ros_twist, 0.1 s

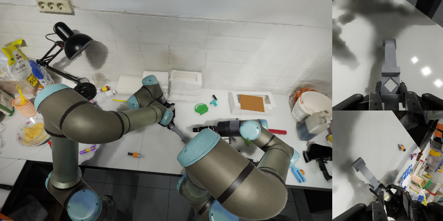R 388 -181 171, 15 87 -46, -43 48 76, 34. L 465 -47 64, -31 -38 -87, -78 63 0, 31. Camera -96 -38 1053, 56 2 -83, 6 -100 2

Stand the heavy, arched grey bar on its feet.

right_twist: {linear: {x: 0.000, y: 0.000, z: 0.000}, angular: {x: 0.00, y: 0.00, z: 0.00}}
right_gripper: {position: 0.034}
left_twist: {linear: {x: 0.000, y: 0.000, z: -0.013}, angular: {x: 0.00, y: 0.00, z: 0.00}}
left_gripper: {position: 0.000}
